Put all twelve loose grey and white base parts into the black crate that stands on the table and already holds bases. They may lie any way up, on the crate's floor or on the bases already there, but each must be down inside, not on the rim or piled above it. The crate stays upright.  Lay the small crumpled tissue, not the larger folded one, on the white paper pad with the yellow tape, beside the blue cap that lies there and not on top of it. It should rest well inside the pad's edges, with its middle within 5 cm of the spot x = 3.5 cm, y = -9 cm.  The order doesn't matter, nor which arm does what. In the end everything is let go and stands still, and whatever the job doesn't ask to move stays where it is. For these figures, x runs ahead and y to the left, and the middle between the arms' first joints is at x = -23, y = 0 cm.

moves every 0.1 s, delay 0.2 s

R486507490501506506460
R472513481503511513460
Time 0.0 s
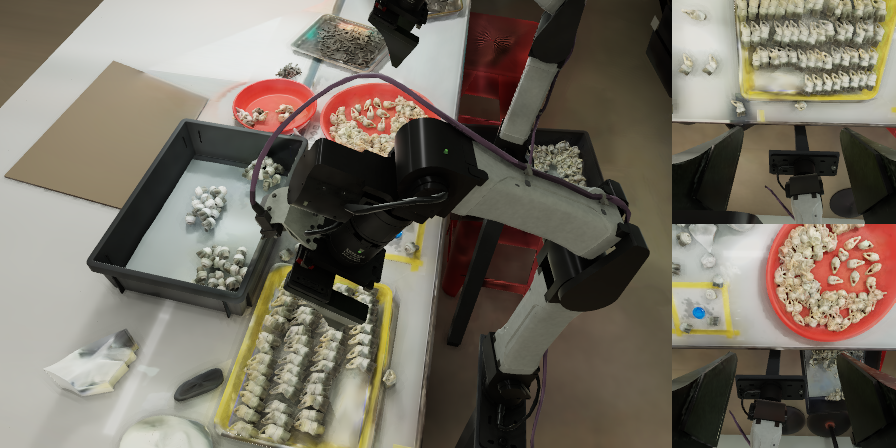C551 R530655490458591509524502597087 L496657341454588509519500598087

R466532464502513514472
R465539455501515517494
R467548453500516516500
R467553453499516515500
R468557454499516514500
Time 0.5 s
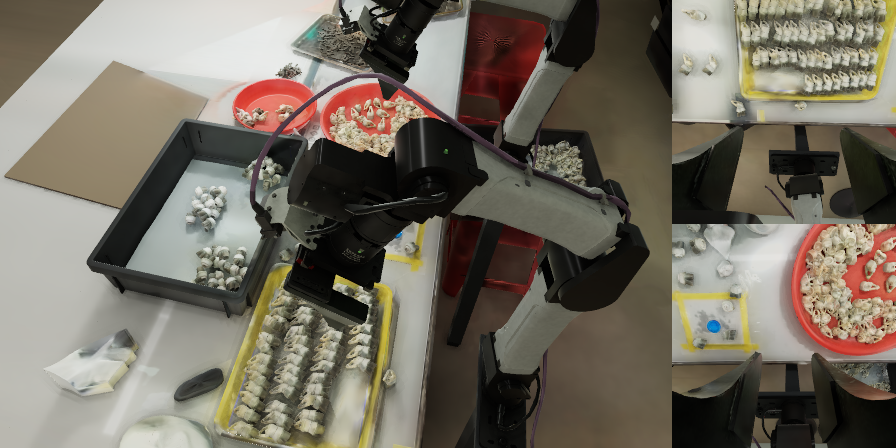C551 R524678470457590510529503596043 L496657341454588509519500598087

R469559453498514513500
R475559456499511511500
R479561459499509507500
R490551472501505502500
R498539482503502498500
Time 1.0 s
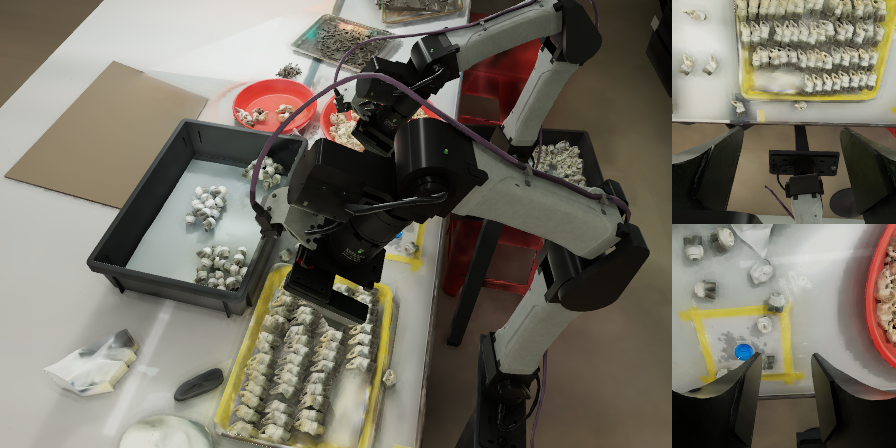C551 R521704451457590512533503594043 L496657341454588509519500598087

R497518493503502501500
R496507498502502503500
R496502502502503503500
R496501503502503503500
R497500503502502502500
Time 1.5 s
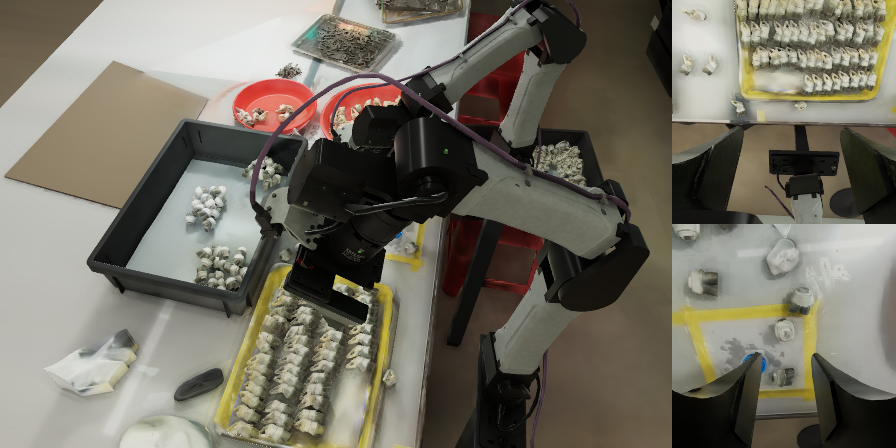C551 R521714446460591512532502595043 L496657341454588509519500598087

R497500503502502502500
R499501503
R499501502
hold
hold
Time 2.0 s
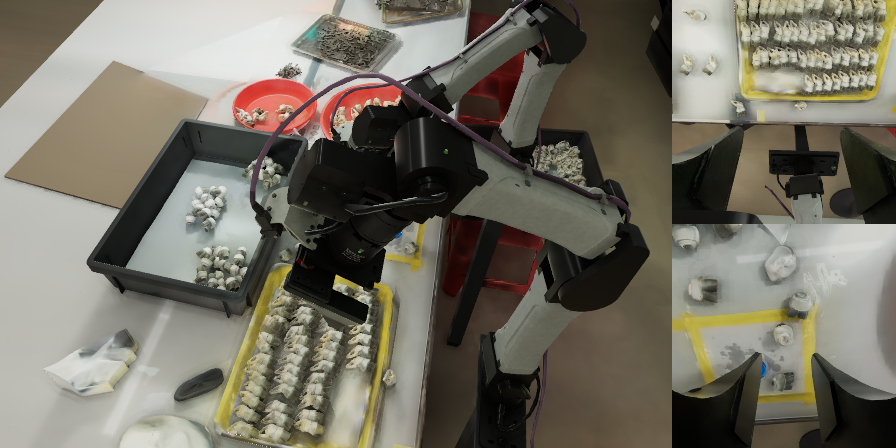C551 R521714447459590514534501594043 L496657341454588509519500598087

hold
hold
R494506496499500502500
R488513494498500505500
R489521494498500504500
R492525496
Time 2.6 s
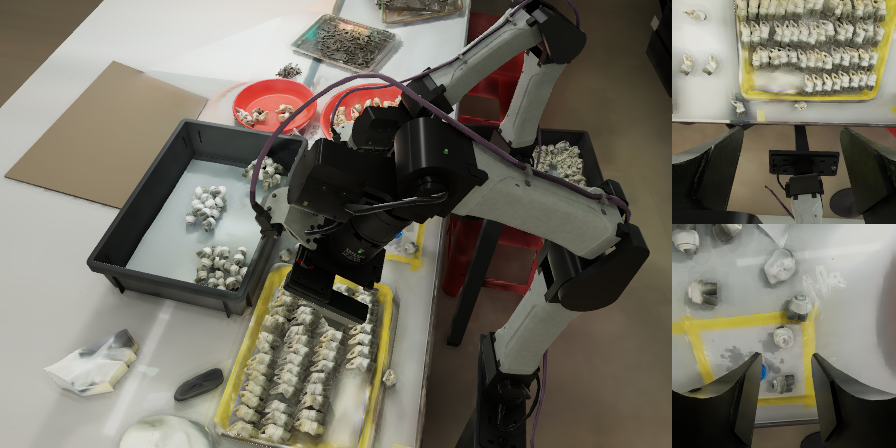C551 R519715446457589514534502594043 L496657341454588509519500598087

R494523498499500501500
R496520499500500501500
R499515500500500500500
R502512502501500498500
R501506501
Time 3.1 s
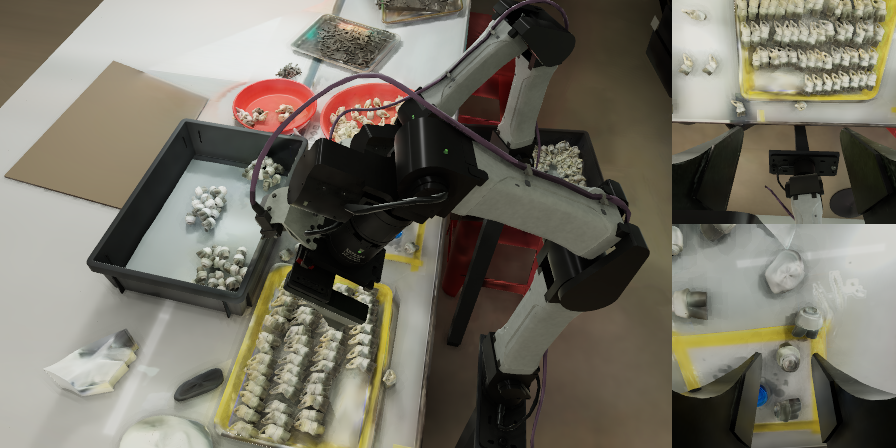C551 R519725446458589514534501594043 L496657341454588509519500598087

R500503501
hold
hold
hold
R500501500500500500470
R500501500500500500470
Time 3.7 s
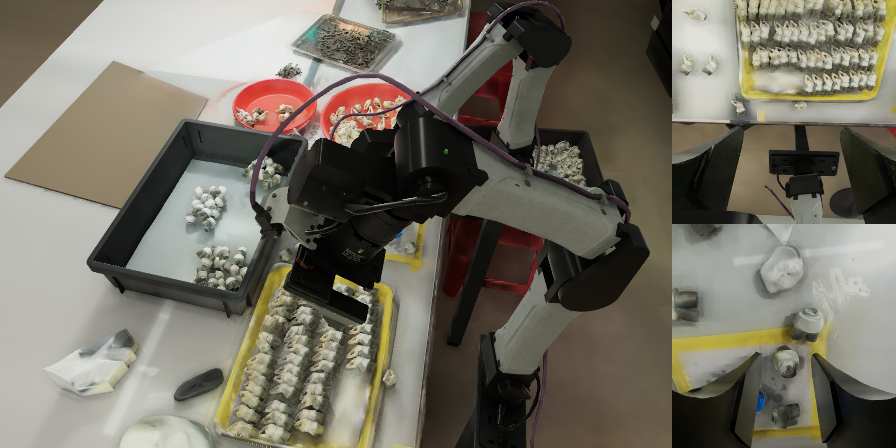C551 R520726446459590515534500594043 L496657341454588509519500598087

R500500500500500500482
R500501500500500500493
R500500500500500500493
R500500500500500500493
R500488502501499497481
R501475504502499495490
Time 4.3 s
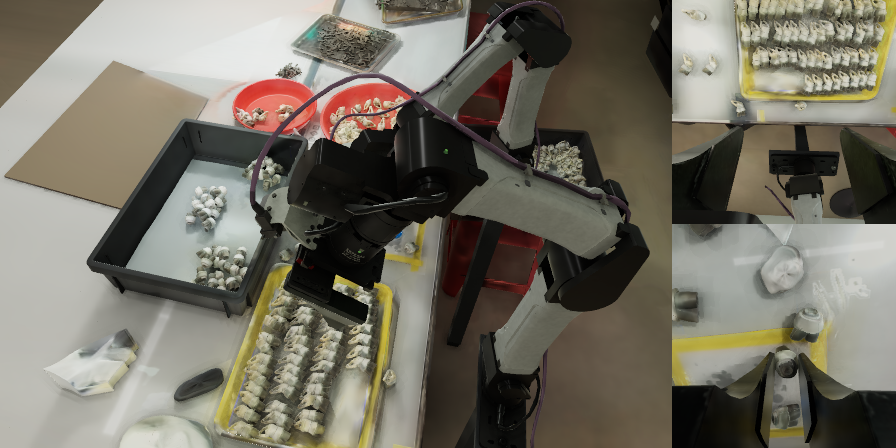C551 R520726446459590515534500594020 L496657341454588509519500598087

R487454506504498494490
R473438508505496495490
R452432507506496501490
R443437509507496504490
R438450508507495505490
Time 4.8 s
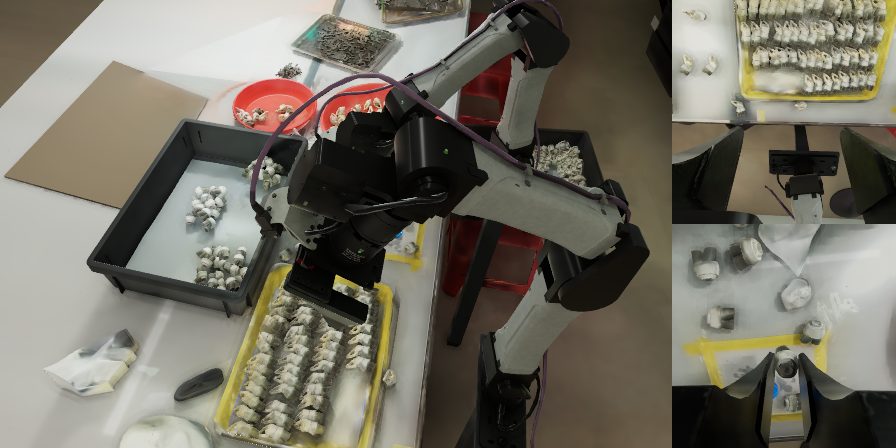C551 R507709445455588515533501594020 L496657341454588509519500598087

R433457508507495506490
R428470507505495505490
R423480506504495505490
R419499504502496506490
R418513503501496508490
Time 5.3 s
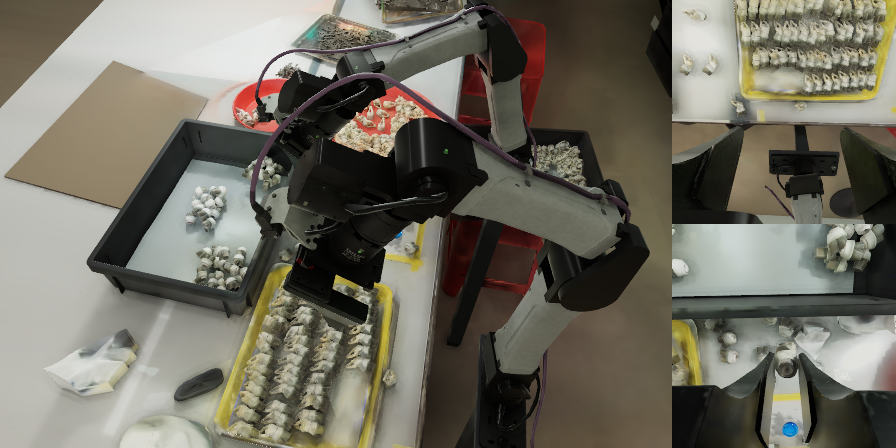C551 R474693444442580517529501596020 L496657341454588509519500598087

R428533502500497508490
R434544501499497511490
R452547501499497509490
R463543501499497508490
R478531502499497505490
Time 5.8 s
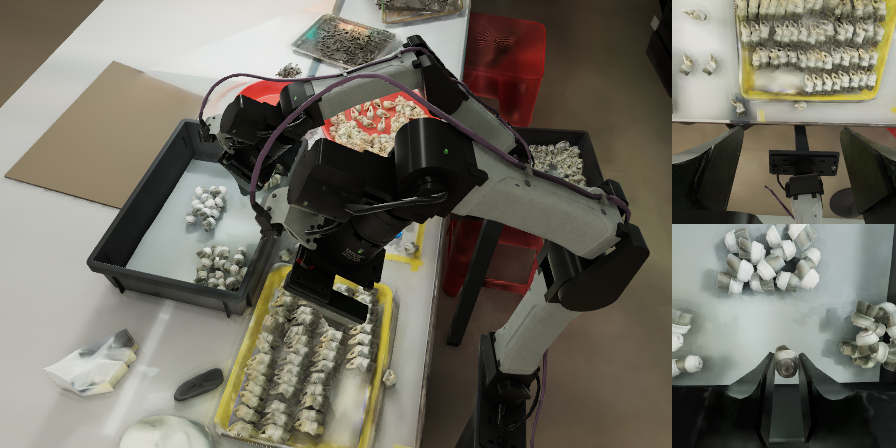C551 R450712444439577518528500596020 L496657341454588509519500598087

R491525504499498501490
R496516504
R496510504
R496507504
R496505504
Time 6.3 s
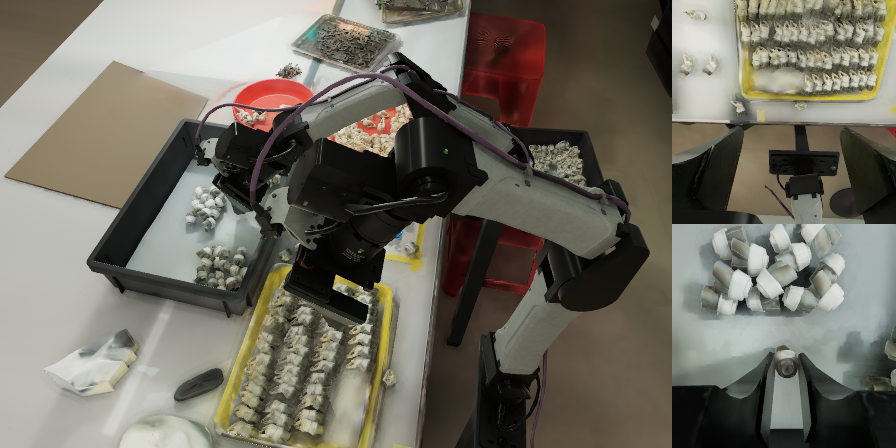C551 R446721444438576518528500596020 L496657341454588509519500598087

R496505504
R497505504
R498505503
R499505501
R500504498
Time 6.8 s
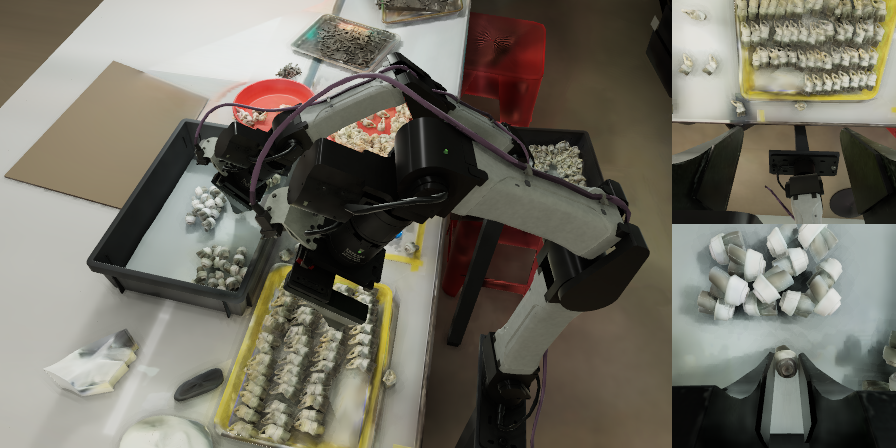C551 R445721445437576518528500596020 L496657341454588509519500598087

R500502497
R500500498
hold
hold
hold
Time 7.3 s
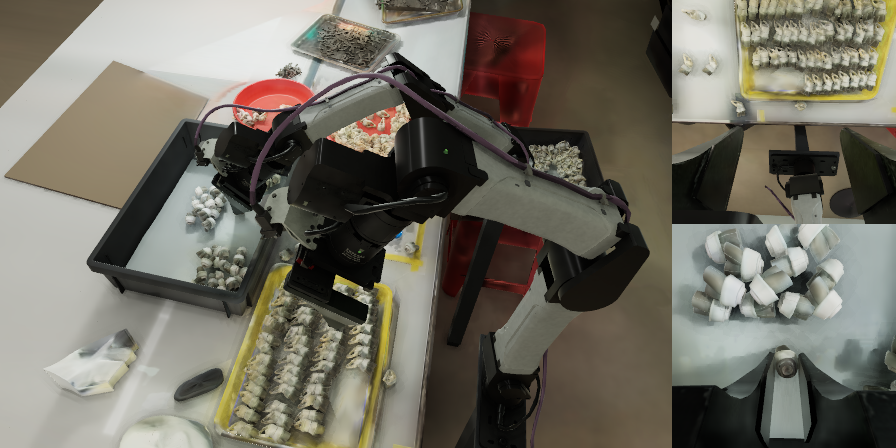C551 R445722445437576516526501596020 L496657341454588509519500598087

R500499499500500500514
R500499499500500500514
R500499499500500500512
hold
hold
hold
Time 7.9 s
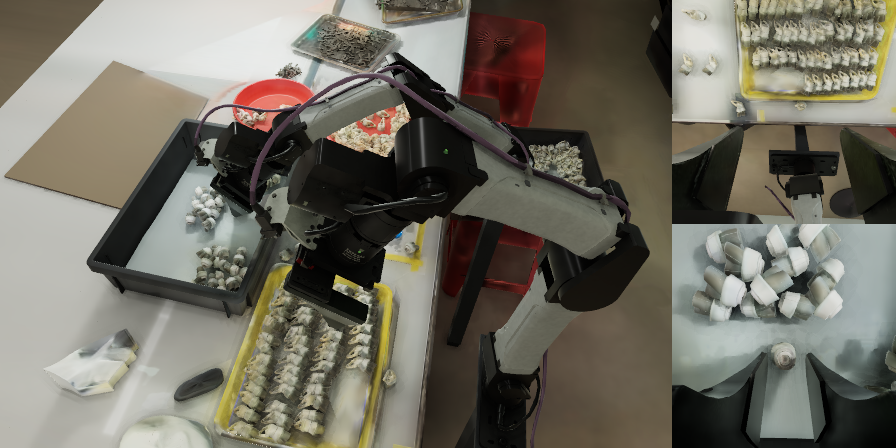C551 R445722445437576516526501596033 L496657341454588509519500598087

hold
R502491499
R505483500500500499500
R520459497500494495511
R536434494500488492511
R552412490499476492507
R561391488497467497500
R576405488497458497500
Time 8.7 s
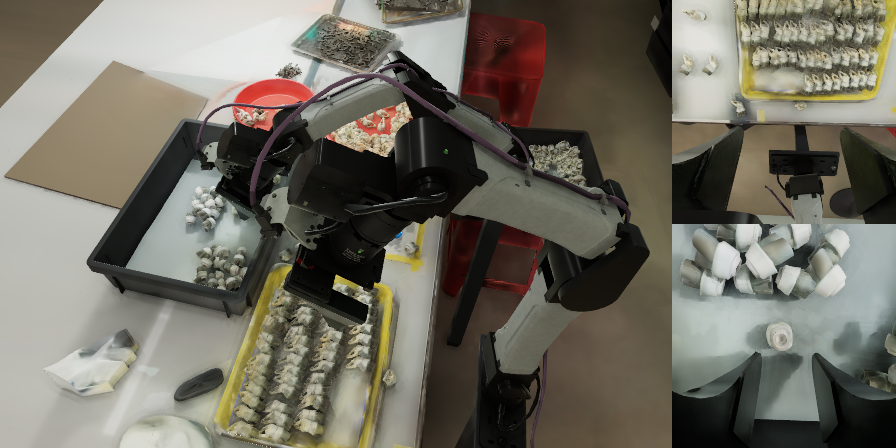C551 R452718444445583512518498598044 L496657341454588509519500598087

R588435490499453493500
R594478495504451488500
R595505498506450486500
R595520499508452487500
R592519499508454490500
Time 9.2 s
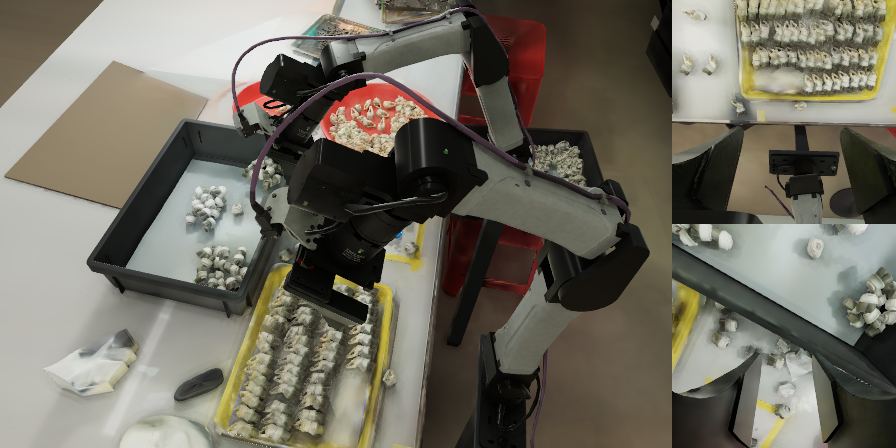C551 R480696442452586483465499594044 L496657341454588509519500598087

R587516498507460494500
R584516495506465496500
R582518492504474497500
R578519491502483498500
R562514494500491499500
